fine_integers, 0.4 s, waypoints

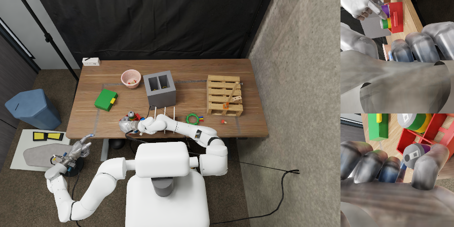R 404 240 84, 70 2 -72, -3 -100 -6, 56, tips -53 -136 220, -56 -212 221, -19 -163 137, 2 -167 131, 22 -172 125. L 272 461 130, 23 -97 7, 75 13 -65, 91, tips -54 115 214, -58 225 215, -11 152 136, 10 155 132, 31 158 127. Camera -188 -30 1350, 46 -1 -89, -4 -100 -1
40357,24011,8377,-28742,825,-11634,5634,-5292,-13625,21971,-5601,-21189,22098,-1855,-16322,13660,152,-16720,13105,2178,-17163,12530,27250,46085,13022,5396,16602,-15916,9110,-5356,11532,21368,-5805,22535,21455,-1070,15207,13647,969,15488,13166,3067,15785,12653

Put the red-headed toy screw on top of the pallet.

40427,24102,12589,-28702,857,-11646,5877,-5288,-13637,21972,-5567,-21126,22099,-1856,-16323,13659,146,-16728,13094,2177,-17164,12529,27253,46076,13047,5406,16605,-15918,9178,-5388,11577,21376,-5767,22461,21484,-1070,15208,13646,967,15492,13162,3067,15785,12652
